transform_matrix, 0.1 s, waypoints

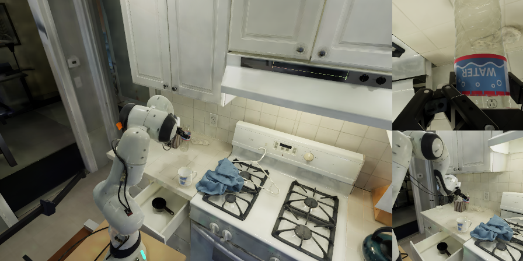R 724 119 196, 67 -31 -68, 46 89 5, 59. Camera -342 -504 980, 76 39 -52, 46 -89 0
matrix: -0.585 0.458 0.669 0.724 0.343 0.888 -0.308 0.119 -0.735 0.049 -0.676 0.196; gripper: 0.059

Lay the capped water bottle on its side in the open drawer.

matrix: -0.636 0.537 0.554 0.686 0.487 0.836 -0.251 0.115 -0.598 0.111 -0.794 0.208; gripper: 0.019
